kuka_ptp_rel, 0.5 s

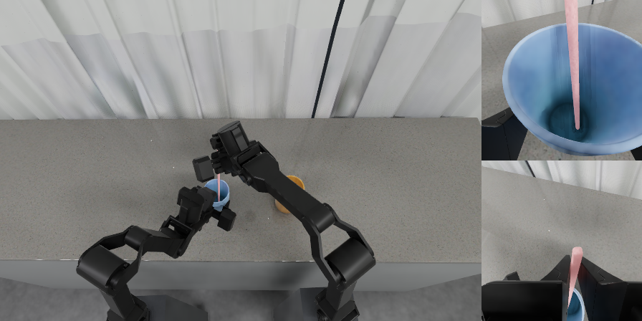R joints 32 104 77 -19 -6 13, 408 26 237, 53 46 -71, 44 -87 -24, 4. L joints -32 106 29 43 0 0, 347 42 91, 71 -43 -56, -51 -86 0, 70. Camera -22 -39 999, 48 0 -88, -4 -100 -2

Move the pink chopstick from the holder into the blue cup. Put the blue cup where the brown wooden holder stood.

R: PTP_REL {A1 0.10, A2 -0.06, A3 -0.16, A4 -0.04, A5 0.23, A6 -0.43}
R: GRIP(43.7)
L: GRIP(63.5)
